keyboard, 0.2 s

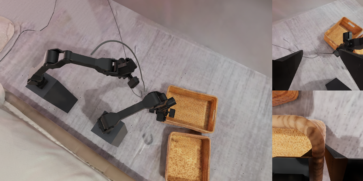R 204 1439 303, 18 98 -6, -95 19 26, 9. L -14 1043 460, 54 80 27, 52 -7 -85, 80. Camera 1539, 0 95 32, 100 0 0

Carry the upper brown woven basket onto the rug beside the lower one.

R> x9
